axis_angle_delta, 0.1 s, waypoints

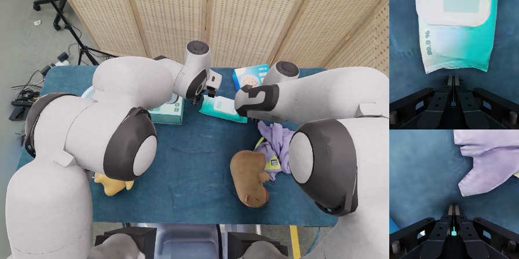R 560 -245 21, 0 4 -100, -97 24 1, 1. L 625 1 20, 0 -2 -100, -97 24 0, 1. Camera 155 -3 853, 37 1 -93, 5 -100 0

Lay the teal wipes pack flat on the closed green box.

right position: 1.0 2.3 0.0; rotation: 0.24 -0.45 0.86 1.2; gripper: 0.0
left position: -0.7 -2.0 0.0; rotation: -0.46 0.64 0.61 0.7; gripper: 0.1
